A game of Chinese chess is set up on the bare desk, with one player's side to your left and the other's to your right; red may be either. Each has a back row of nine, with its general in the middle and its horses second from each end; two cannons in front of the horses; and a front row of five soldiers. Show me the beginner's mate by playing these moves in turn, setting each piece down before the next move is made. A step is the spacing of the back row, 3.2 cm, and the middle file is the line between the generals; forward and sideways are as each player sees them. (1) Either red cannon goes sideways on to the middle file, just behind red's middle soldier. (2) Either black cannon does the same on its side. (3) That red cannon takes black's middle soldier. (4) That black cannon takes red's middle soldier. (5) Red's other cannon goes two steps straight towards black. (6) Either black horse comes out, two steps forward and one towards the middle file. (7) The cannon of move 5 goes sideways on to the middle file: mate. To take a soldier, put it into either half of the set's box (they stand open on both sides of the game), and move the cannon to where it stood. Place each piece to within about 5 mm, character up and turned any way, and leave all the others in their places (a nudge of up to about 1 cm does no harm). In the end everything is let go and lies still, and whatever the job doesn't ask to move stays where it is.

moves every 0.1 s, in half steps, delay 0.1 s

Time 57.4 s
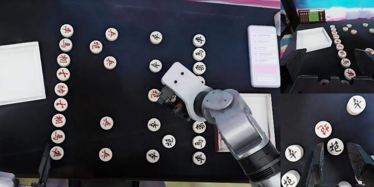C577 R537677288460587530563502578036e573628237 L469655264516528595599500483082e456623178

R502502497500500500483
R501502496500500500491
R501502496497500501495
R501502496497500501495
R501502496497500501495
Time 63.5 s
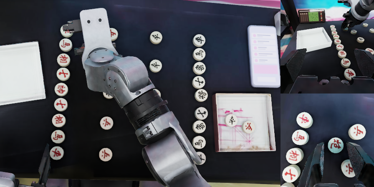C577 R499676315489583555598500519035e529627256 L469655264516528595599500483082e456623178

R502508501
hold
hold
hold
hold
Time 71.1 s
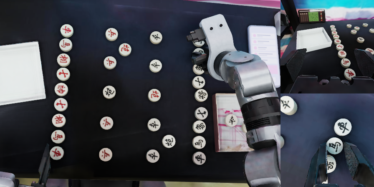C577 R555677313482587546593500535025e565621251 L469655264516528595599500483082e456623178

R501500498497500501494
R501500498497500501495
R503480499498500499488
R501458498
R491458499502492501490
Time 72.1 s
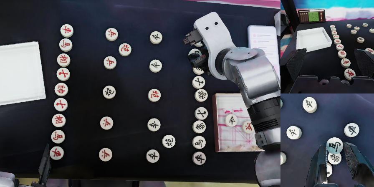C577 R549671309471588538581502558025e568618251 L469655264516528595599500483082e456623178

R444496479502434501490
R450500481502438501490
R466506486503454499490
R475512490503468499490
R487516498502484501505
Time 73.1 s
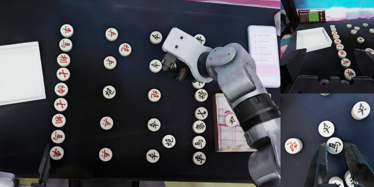C577 R538676304456587523548502587025e566619253 L469655264516528595599500483082e456623178

hold
hold
hold
hold
hold
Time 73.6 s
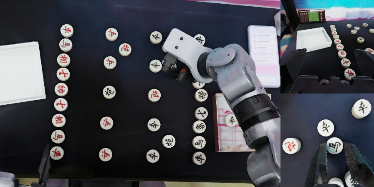C577 R538677304456587523549502587025e565619253 L469655264516528595599500483082e456623178

hold
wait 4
R499498502500500500514
R499498502500500500511
R499478502500500500506
R500458500
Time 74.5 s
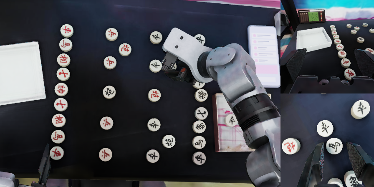C577 R538676305456587523549501587035e565619253 L469655264516528595599500483082e456623178

R486462503
R471478504499500504500
R439492515500500507500
R413494526503500509500
R400498534503500509500
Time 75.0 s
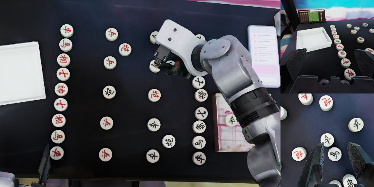C577 R528670308453585524547501588035e562617255 L469655264516528595599500483082e456623178

R409502535504504508500
R438506528504504505500
R463510519
R487512513
R496514507
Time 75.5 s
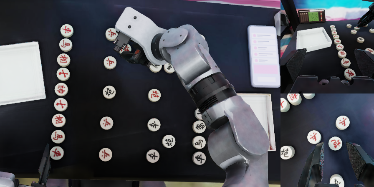C577 R513672313450582526549502587035e551619260 L469655264516528595599500483082e456623178

R502510504
R500504500
hold
hold
hold
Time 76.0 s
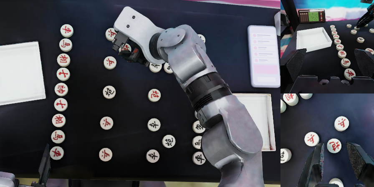C577 R513673313450582527549502587035e549619261 L469655264516528595599500483082e456623178

hold
hold
hold
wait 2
R500512500
R501526498
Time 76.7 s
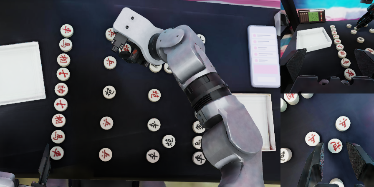C577 R513673313450583526548501588035e549619260 L469655264516528595599500483082e456623178

R503524499
R503516499
R500508500
R498506499
R498504499
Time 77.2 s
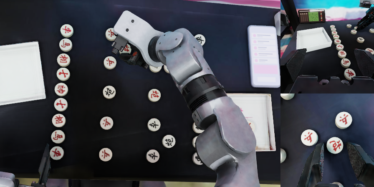C577 R514677313451583527549501587035e547620260 L469655264516528595599500483082e456623178

hold
R497502498
hold
hold
hold
R499502497499500502484
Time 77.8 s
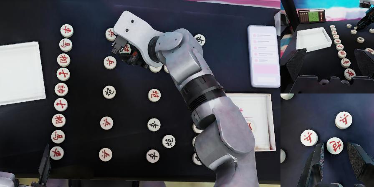C577 R514677313450582527549500587035e547621260 L469655264516528595599500483082e456623178

R500500500499500502484
R498500499499500502491
R501502498500502500494
R501500498500502500494
R501500498500500500495
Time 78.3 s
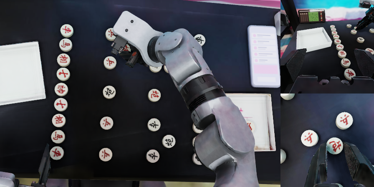C577 R513677313450582527548501588025e548620260 L469655264516528595599500483082e456623178

R503480499500500500488
R503458502
R496458488
R490468479
R487478448
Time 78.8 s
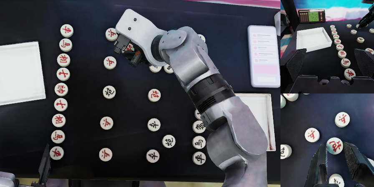C577 R515672311451583526549501587025e553620258 L469655264516528595599500483082e456623178

R489482423
R486484406
R481484407504496505490
R483488433504498505490
R487492458
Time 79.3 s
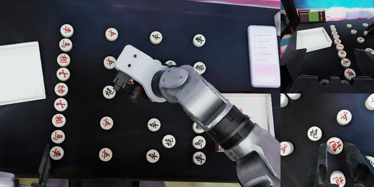C577 R514673292451584525549502587025e564624250 L469655264516528595599500483082e456623178

R491504484505500503505
R498512496
R497514505
R498514506e493516493
R499510504
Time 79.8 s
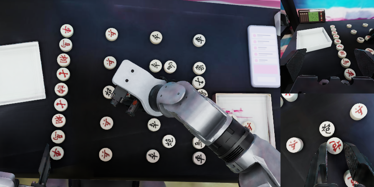C577 R513676289450583526548502587025e565627247 L469655264516528595599500483082e456623178

R501502506
R502496508
R499496504
R499496504
R498496503
